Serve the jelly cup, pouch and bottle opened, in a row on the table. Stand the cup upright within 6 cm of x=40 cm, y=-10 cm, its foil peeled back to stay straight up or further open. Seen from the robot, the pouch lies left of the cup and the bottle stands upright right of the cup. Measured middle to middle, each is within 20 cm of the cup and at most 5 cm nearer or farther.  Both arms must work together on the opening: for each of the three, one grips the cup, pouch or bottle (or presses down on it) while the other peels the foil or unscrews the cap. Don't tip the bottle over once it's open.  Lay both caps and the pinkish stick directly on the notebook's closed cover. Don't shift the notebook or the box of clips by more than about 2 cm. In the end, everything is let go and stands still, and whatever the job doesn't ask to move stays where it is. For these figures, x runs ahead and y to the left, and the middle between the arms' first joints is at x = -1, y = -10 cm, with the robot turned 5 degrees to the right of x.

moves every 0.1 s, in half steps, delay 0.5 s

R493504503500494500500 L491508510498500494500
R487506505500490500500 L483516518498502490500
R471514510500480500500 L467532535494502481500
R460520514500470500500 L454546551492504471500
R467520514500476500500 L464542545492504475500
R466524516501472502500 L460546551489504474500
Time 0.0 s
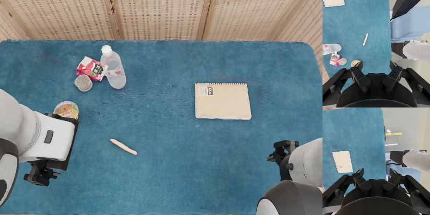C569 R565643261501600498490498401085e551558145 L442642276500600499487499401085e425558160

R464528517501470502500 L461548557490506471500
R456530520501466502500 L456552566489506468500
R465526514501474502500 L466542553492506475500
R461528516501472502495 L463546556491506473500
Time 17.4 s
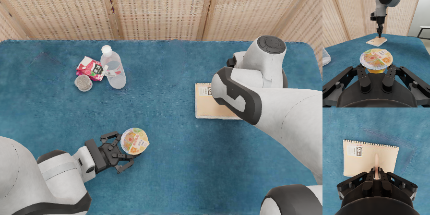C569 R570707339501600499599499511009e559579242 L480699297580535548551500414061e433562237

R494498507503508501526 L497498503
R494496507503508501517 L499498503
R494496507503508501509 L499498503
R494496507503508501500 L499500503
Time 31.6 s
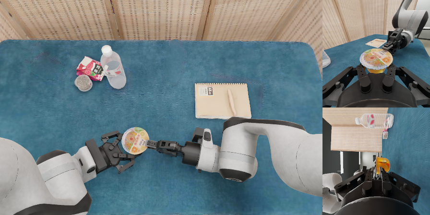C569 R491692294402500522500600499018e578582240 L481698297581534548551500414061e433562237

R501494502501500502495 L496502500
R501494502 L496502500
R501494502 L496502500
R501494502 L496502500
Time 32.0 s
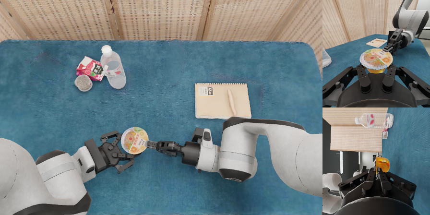C569 R490692294402500521500600500005e578582240 L481698297580534549552500414061e433562237

R501494502 L496502500
R501494502 L496502500
R501494502 L496502500
R501494502 L496502500
R501494502 L496502500
R501494502 L496502500
R501494502 L496502500
R501496502 L496502500
R503496501 L497502499
R503496501501500502516 L497502499
R503496503501500502516
R503496503501500502515
R504500500500500500507
R506504498 L504500500
R506504498 L505500502
R506504498 L505500502
R506504498 L505500502
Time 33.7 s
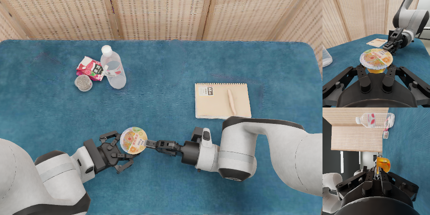C569 R490690294402499521499600500021e578582240 L480699297580535549552500415061e433562237

R506504498 L505500502
R506504498 L505500502
R504504498 L505500502
R503504497497500499487 L505500502
R503502497497500499487 L505500502
R503502497 L505500502
R500500496498500501505
R500498494500498500513 L498504501
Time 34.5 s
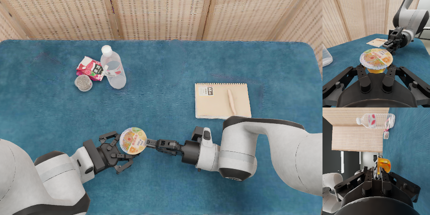C569 R490691294402499522499600500020e578582240 L480699297580535549552500415061e433562237

R500498494500498500511 L498504501
R500500494499498498505 L498504501
R501500493 L498504501
R501500493499498498480 L498504501
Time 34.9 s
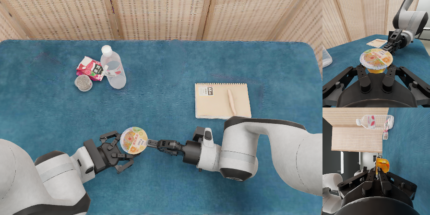C569 R491691294402499522499600500012e578582240 L480698297580534549552500415061e433561237

R501500493499498498480
R501500493499498498479
R500500494499498498487
R498498494
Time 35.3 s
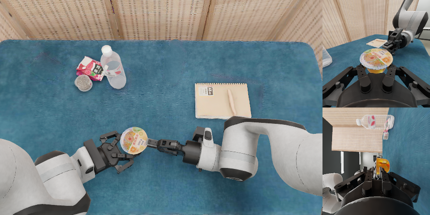C569 R491691294402499522499600500020e578582240 L480698297580534549552500415061e433561237

R498498494
R498498494
R498498494
R498498494
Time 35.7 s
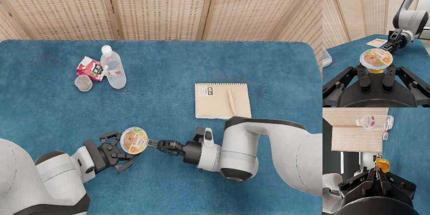C569 R491691294403499522499600500003e578582240 L480698297580534549552500414061e433562237

R498498494
R498498494
R498498494
R498498494
R498498494
R498498494
R498498494
R498498494
R498498494
R498498494
R498498494
R500494496491500499497
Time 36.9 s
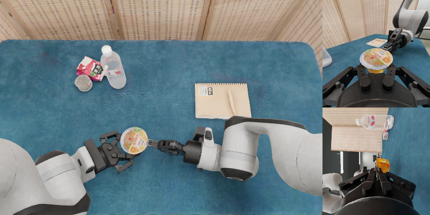C569 R491691294402500522500600500003e578581240 L480698297580534549552500414061e433562237

R505488496485500495497
R504480498475500491497
R504474498469500487497 L500498504
R503468501463502485497 L498498505
R502466504460502482497 L498498505
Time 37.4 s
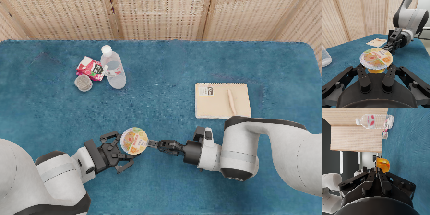C569 R491691294402501521500600499003e578580239 L480699297580535549552500414061e433562237

R500464506455502480497 L498498505
R499462509452502479497 L498498505
R497462514451502477497 L498498505
R497462514451502477497 L498498505
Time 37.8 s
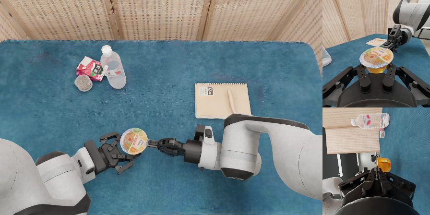C569 R491689294402508519505599485003e575575235 L480699296580535548551500414061e433562237

R496464517451502477497 L498498505
R494464522450500477497 L496498506
R491466525450500479497 L495498509
R490466528449502480497 L493498509
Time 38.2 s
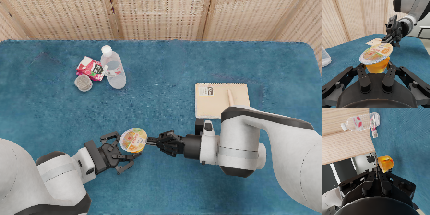C569 R491684295404522516515591462003e568567228 L480699296580535548551501414061e433562237

R487468531449502480497 L491498510
R486470534449502480497 L491498510
R485472537449502482497 L489498511
R486474540449502482497 L489498511
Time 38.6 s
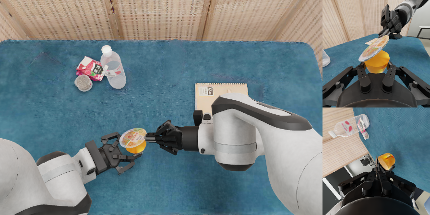C569 R491680297408537508525576440003e562562222 L481699296581535548551501414061e434562237

R485478543447502483497 L489498511
R484480545446502485497 L489498511
R485486547445502488497 L487498512
R486488549443502489497 L487498510
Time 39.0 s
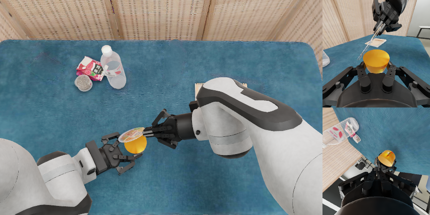C569 R489675301414551495535552422003e559561220 L482699296581534548550501414061e434562237

R486492551442502489497 L487500510
R485494554442502489497 L487500510
R485498554442502489497 L487500510
R485500554441502488497 L487500510
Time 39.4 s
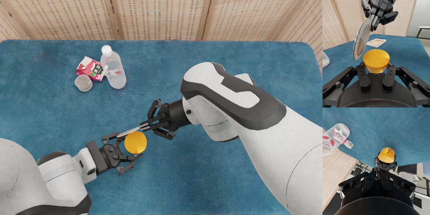C569 R487673304420559485538530413003e558562223 L482699296581534548550501414061e434562237

R489502546455500495497 L487500510
R490504543457500496497 L486500508
R490506539459500495497 L488500507
R492508538461500494497 L490500506
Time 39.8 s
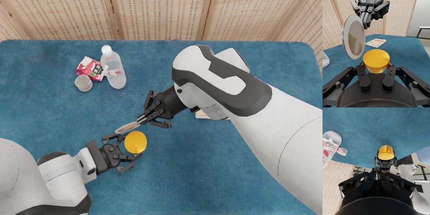C569 R485672308426561471538502408003e558567230 L482699296581534548550501414061e434562237

R494506533469500498497 L490500506
R493508531471500499497 L489500505
R495510530471500497497 L491502504
R495510530468500496497 L493502503
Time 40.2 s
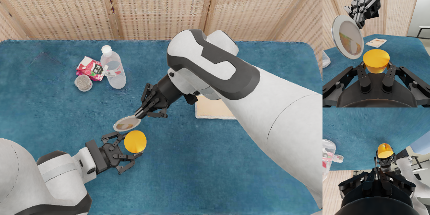C569 R483672312430559460537482409003e557574238 L481699296581534548550502414061e434562237

R495512530468500496497 L493502503
R498510527473498498497 L493502503
R498508522481498501497 L493502503
R501506517488498503497 L494502502
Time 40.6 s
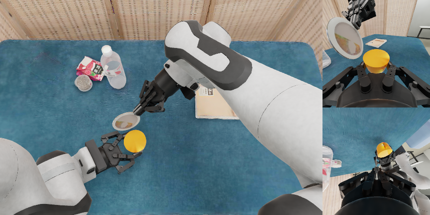C569 R482673315432557453535469412003e556581243 L481698297581534548551502414061e433562237

R503506514491500504497 L496502500
R505506513493500503497
R507506512493500503497
R507506512493500503497
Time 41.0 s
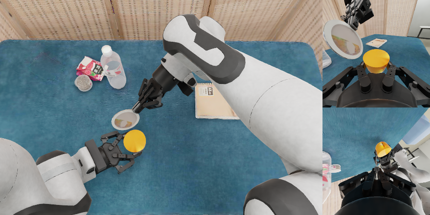C569 R481673317434554447534459415003e555586247 L481698297581534549551501414061e433562237

R506506510493500503497
R506506510493500503523
R506504510493500503523
R506506510493500503521
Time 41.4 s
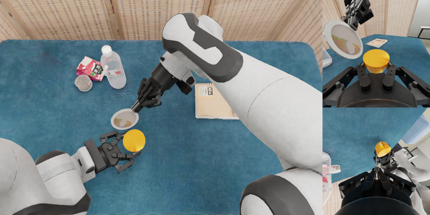C569 R481673317434554447534458416003e555587248 L480698297580534549552501414061e433562237

R505510513495500504513 L506494500
R504514516497500503505 L514488498
R502516514 L519486499
R502516514 L519486499503504497490
R502516514 L519486499503504497490
